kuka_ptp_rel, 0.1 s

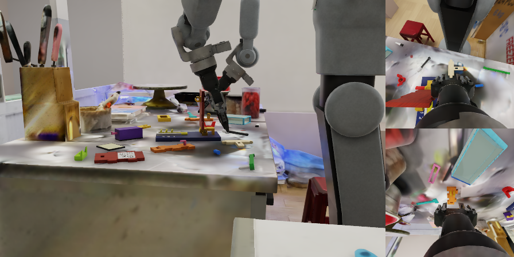R joints -131 -66 16 110 -31 -40 4, 480 -382 45, 64 5 -76, -8 100 0, 48. L joints 151 66 -83 -93 -18 -17 60, 339 48 51, -34 -9 -94, -25 97 0, 43. Camera 256 1110 236, 17 -97 -18, -99 -17 0

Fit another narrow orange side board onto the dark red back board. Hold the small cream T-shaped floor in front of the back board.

R: PTP_REL {A1 -0.48, A2 1.72, A3 1.58, A4 -0.81, A5 -1.91, A6 1.04, A7 -1.79}
R: GRIP(48.9)
L: PTP_REL {A1 0.41, A2 0.13, A3 0.10, A4 0.18, A5 0.49, A6 0.13, A7 -0.50}
L: GRIP(42.5)
